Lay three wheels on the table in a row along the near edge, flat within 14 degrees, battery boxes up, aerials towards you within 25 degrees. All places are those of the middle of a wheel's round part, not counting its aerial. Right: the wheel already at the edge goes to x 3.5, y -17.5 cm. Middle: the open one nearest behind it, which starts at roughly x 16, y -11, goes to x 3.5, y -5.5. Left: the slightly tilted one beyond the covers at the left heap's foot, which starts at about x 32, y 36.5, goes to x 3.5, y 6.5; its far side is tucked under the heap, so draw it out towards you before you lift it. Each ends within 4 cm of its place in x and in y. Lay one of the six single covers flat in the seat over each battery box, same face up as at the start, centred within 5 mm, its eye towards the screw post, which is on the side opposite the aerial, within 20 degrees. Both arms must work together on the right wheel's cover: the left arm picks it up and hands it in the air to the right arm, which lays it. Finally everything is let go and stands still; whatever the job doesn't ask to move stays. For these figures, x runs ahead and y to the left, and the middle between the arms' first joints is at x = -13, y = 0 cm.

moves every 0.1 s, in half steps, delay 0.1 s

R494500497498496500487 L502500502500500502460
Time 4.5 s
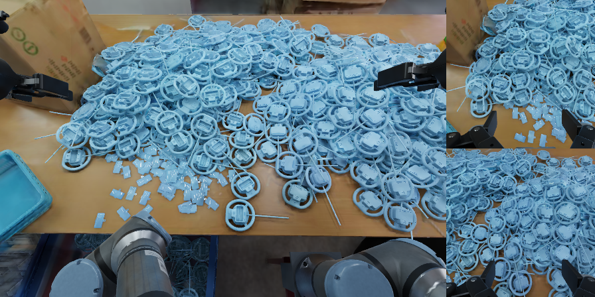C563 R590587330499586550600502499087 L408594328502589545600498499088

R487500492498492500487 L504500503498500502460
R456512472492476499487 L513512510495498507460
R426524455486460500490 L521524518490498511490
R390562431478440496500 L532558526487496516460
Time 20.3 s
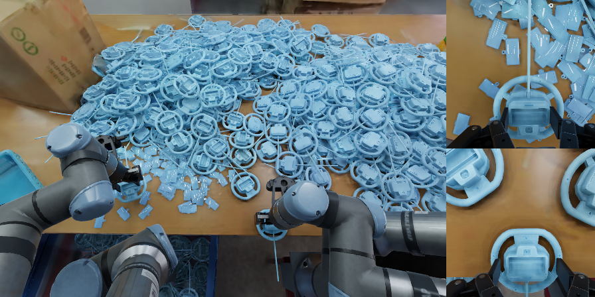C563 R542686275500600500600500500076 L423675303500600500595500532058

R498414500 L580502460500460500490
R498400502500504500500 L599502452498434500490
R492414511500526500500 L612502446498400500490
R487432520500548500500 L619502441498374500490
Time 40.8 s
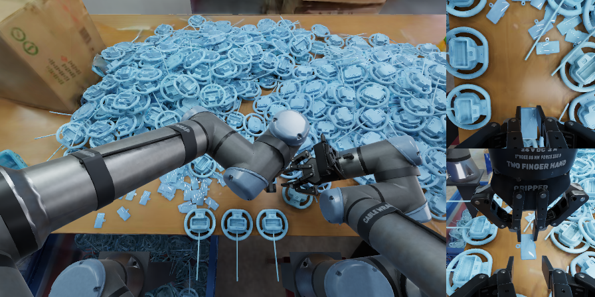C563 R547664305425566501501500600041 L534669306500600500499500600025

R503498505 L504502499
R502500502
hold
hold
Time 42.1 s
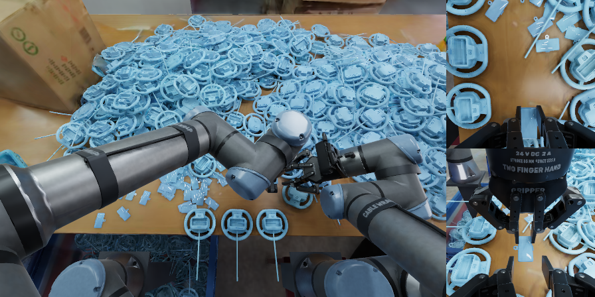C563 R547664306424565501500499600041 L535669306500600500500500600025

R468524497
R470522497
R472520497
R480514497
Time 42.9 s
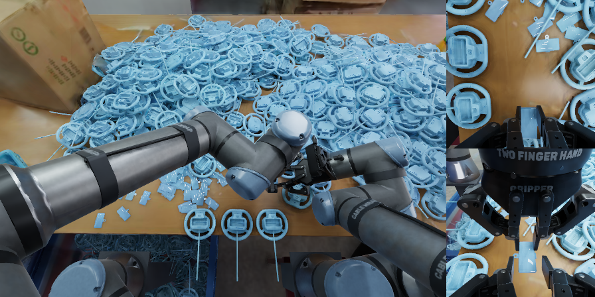C563 R542667306424564501500499600041 L535669306500600500500500600025

R498502498498498500460
R498502498498500500460
hold
R498500500500500500470
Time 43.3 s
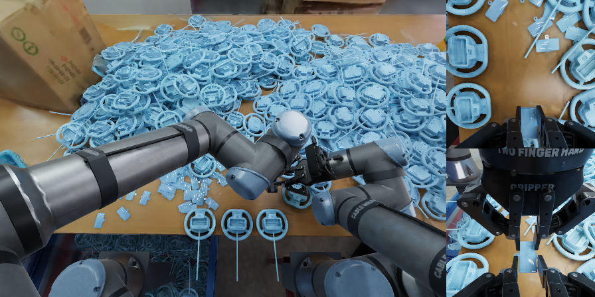C563 R542668306424565500500500600026 L535669306500600500500500600025

R498500500500500500476
R500500500500500500476
R500500500500500500476
L500500500500500500514
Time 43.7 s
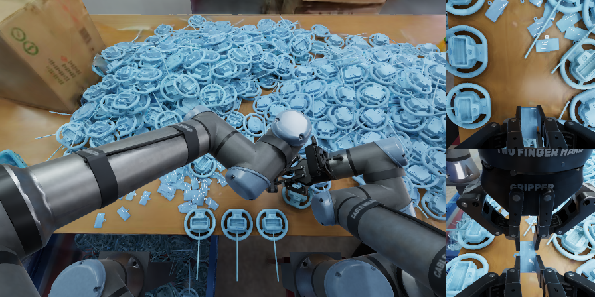C563 R542668306424565500500500600023 L535669306500600500500500600025

L500500500500500500514
L500500500500500500514
L500500500500500500514
L496498499
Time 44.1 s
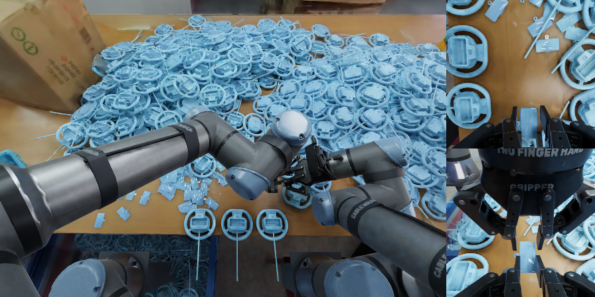C563 R542668306424565500500500600023 L535669306500600500500500600037

L492496499
L474486500
L456476499
R500500500501500496490 L414470496500504502500
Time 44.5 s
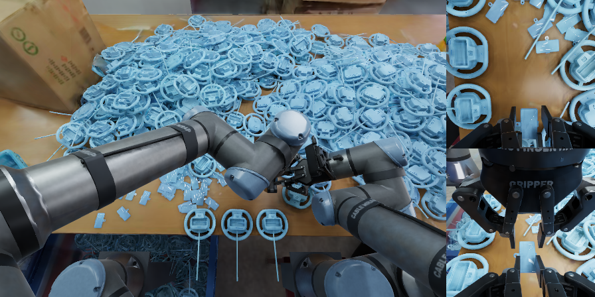C563 R542668306424565500500500600023 L534669306500600500500500600039

R500502500500500490490 L378468492500506502500
R502502500500500464490 L334476489500510502500
R502504498500500439490 L300484483500514500500
R504504501499506411490 L278492479500516500519
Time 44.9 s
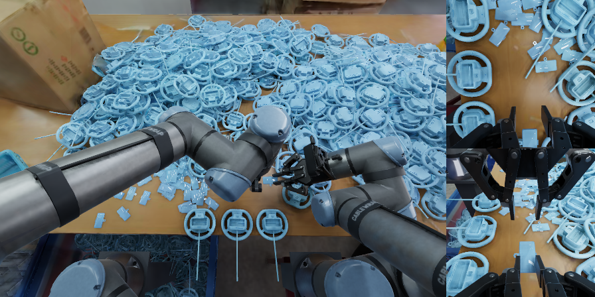C563 R542668306427569500500500600023 L521665305500600500503500600039

R508502499498512390490 L265496477500518500519
R507500495491546395490 L259500474500520500519
R504496490487578407490 L255502472500520500519
R495496481488612435490 L255508472500520500507
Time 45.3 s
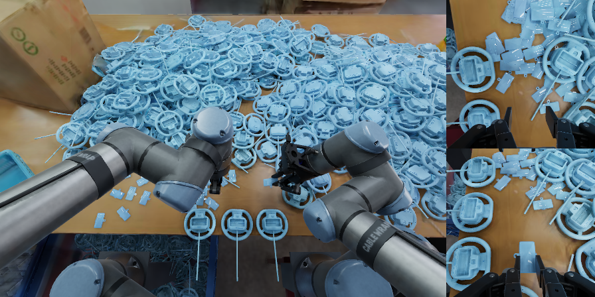C563 R542670305460592500507503600023 L493664304500600500510500600054

R493496483495602459490 L314510475500516500500
R486498473496620477490 L314514475500516500500
R488500476500602488490 L371512483500512500500
R485504469499614494490 L351536481500512500500
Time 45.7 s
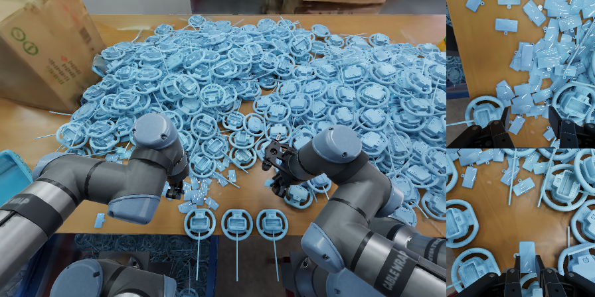C563 R542669303483598508547501588023 L467664301500600500517500599058

R488506474500594498490 L389534486500510500500
R485506467500608500490 L359556485500512500500
R486506473502590500490 L392546488500510500500
R483506467502606500490 L376572488500510500500
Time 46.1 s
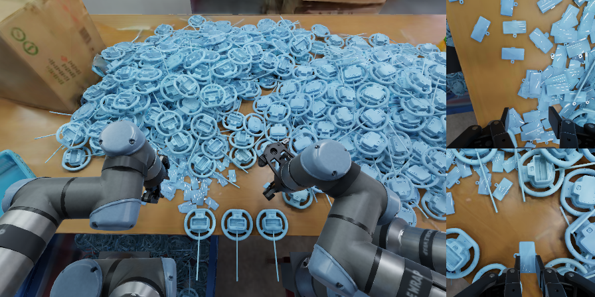C563 R540670300490599513580500560023 L452669299500600500522500598058

R486506471502588500490 L411558489500508500500
R484506465500608500490 L392582488500508500500
R488506472500588500490 L420564491500506500500
R484508465500612500490 L432574493
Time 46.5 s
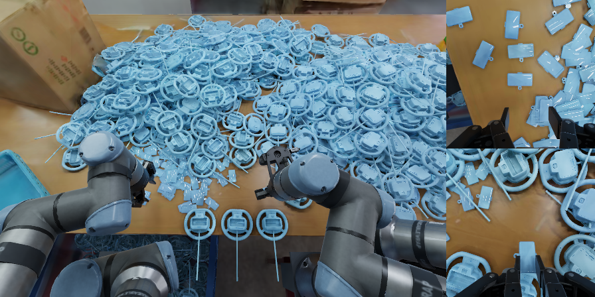C563 R538670296496599517597500523023 L439676298500600500525500597058

R480506460502628500490 L448582493
R482504465502612500490 L466566496
R479506458507630497490 L478552496
R477506454509646495490 L488538498
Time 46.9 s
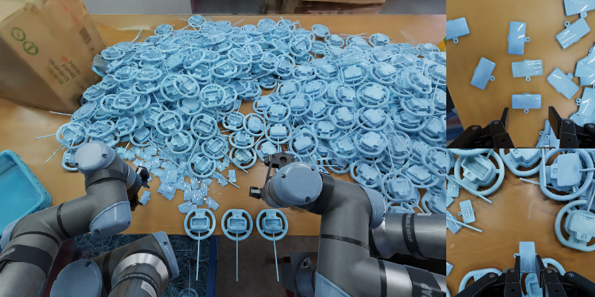C563 R536671292504599516597500477023 L432685297500600500527500596058

R478508450521656481490 L494524499
R481506456522634479490 L498514500
R480506452533648463490 L500508500
R478506448539648437490 L500504500
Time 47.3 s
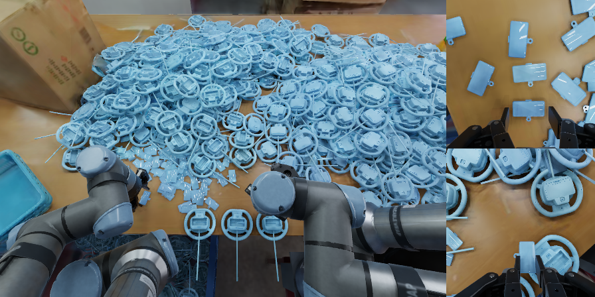C563 R534672287517597515571498430023 L431688297500600500527500596058

R477504441540648415490
R477504441536622405490
R477504441529592399490
R481504454520558418490
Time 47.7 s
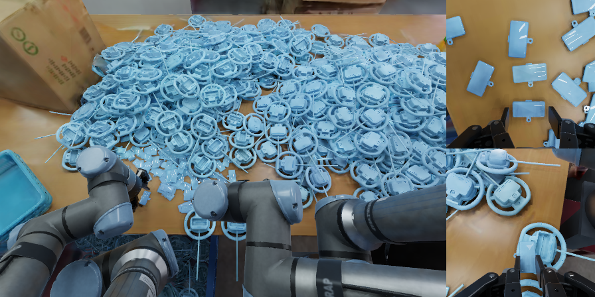C563 R532673280552585508520496402023 L431689297500600500527500596058

R485502467512532439490
R489502480506516463490
R494500489504508478490
R495500493502504490490
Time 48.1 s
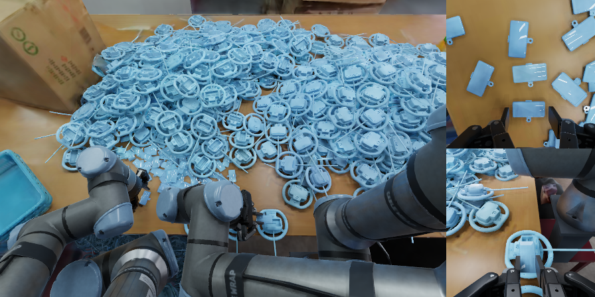C563 R530673276574567500501500400023 L431689297500600500527500596058

R496500497
hold
hold
hold
